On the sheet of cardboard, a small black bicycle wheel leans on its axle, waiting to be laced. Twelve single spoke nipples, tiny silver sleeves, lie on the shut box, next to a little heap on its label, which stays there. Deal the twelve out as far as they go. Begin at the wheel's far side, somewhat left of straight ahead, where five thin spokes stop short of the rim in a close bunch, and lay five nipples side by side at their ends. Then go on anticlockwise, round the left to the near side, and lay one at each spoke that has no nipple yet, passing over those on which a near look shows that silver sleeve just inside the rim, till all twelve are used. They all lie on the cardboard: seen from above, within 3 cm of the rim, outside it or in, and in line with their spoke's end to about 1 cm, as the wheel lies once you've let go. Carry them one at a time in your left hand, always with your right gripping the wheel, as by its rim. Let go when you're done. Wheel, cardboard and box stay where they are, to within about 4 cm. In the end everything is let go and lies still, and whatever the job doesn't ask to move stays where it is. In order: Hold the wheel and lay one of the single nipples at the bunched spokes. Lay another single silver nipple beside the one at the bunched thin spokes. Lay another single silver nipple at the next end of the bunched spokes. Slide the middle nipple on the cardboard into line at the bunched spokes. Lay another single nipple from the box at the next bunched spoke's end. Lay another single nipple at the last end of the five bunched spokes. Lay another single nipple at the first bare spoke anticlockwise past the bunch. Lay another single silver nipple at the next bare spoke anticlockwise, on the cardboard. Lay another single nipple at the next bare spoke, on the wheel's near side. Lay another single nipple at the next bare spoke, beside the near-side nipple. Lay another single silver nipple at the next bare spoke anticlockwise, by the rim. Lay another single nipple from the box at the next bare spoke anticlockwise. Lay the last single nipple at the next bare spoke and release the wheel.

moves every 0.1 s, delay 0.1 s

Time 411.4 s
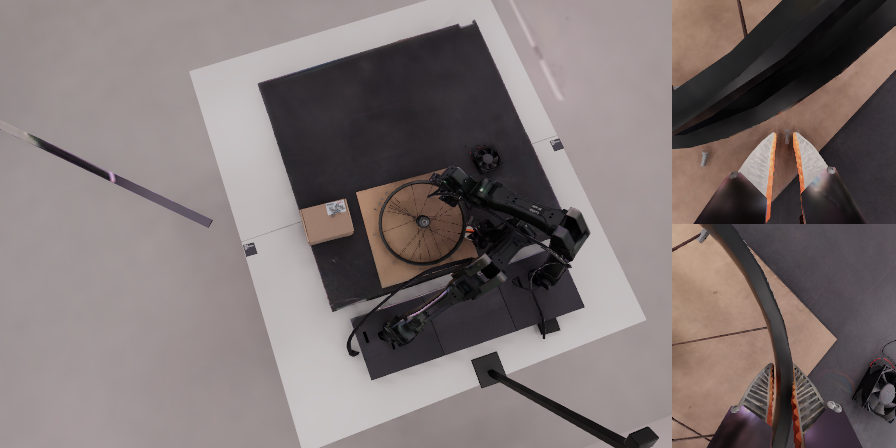C580 R599805341486592537551474582014 L622826304451583526552504585014

L503501503
L503501502
L503501502
L506495501503500498508
L509488500503501497508
L513482499504502496505
L517477498506503494500
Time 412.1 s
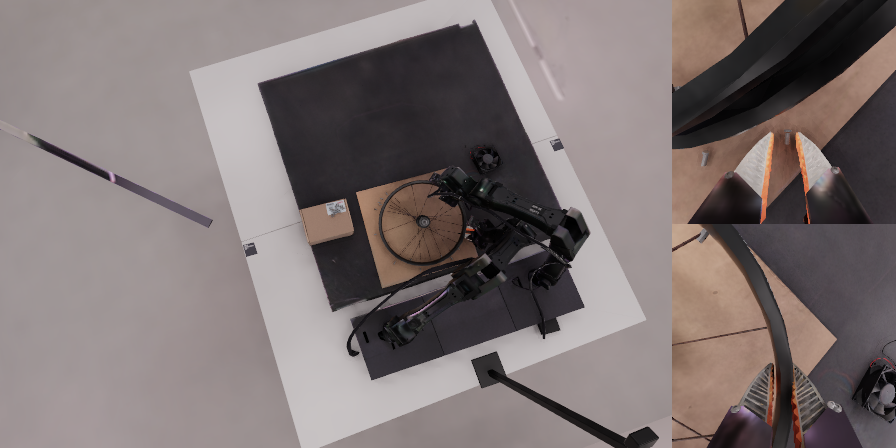C580 R599805341486592537551474582014 L622826304451583526552504585019

L517477498505503494500
L515477499505502494500
L515477500505502494500
L515477500505502494500
L515477499505502494500
L515477499505502494500
L513478498504502495500
L505479496
L498485495
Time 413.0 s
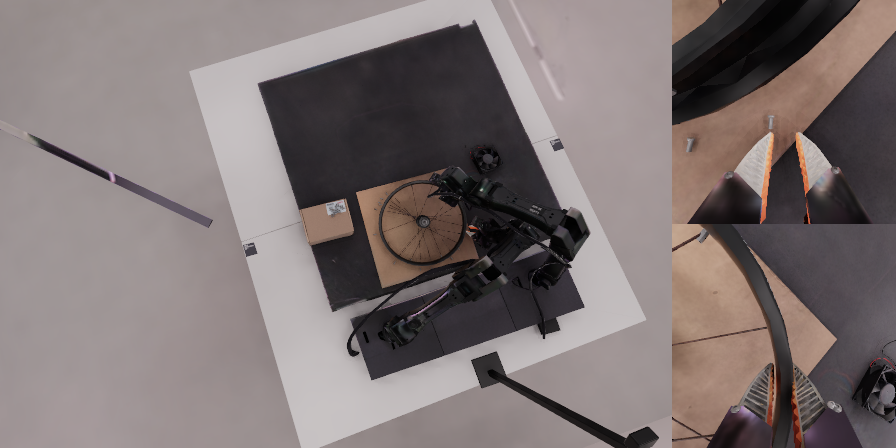C580 R599805341486592537551474582014 L627824305457585532554496584019

L493493496499500503500
L492500495498499504500
L491502495497499505500
L492502496498500504500
L495502498498500503500
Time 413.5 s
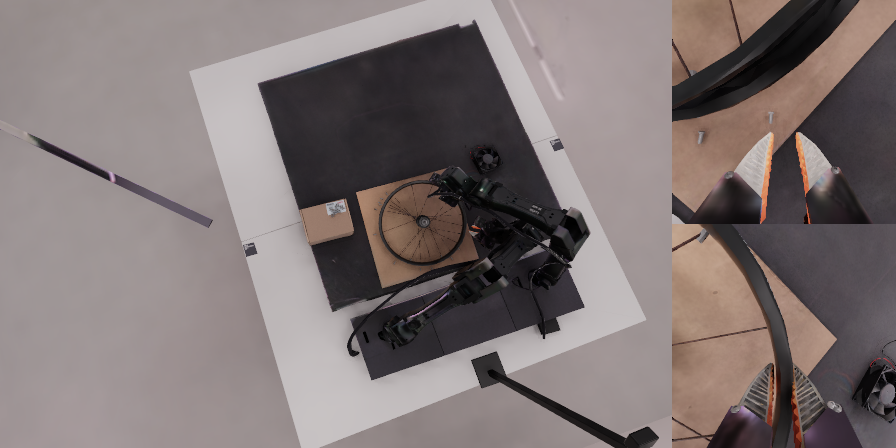C580 R599805341486592537551474582014 L628820304458585532554495584019

L497503499
L498502500
L499503501
L500503501
L500503502
